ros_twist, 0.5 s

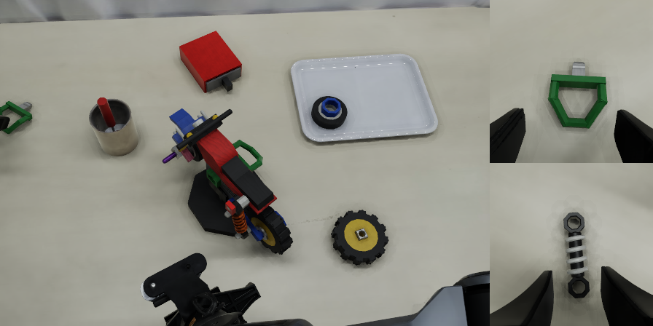R 123 62 48, 36 20 -91, 48 -88 0, 34. L 461 424 61, 52 -29 -80, -51 -86 -2, 70. Camera -6 20 737, 47 -5 -88, -4 -100 4

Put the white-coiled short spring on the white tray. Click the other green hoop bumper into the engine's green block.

right_twist: {linear: {x: 0.000, y: 0.000, z: 0.000}, angular: {x: 0.00, y: 0.00, z: 0.00}}
right_gripper: {position: 0.035}
left_twist: {linear: {x: 0.007, y: -0.003, z: -0.011}, angular: {x: -0.01, y: -0.01, z: 0.00}}
left_gripper: {position: 0.070}
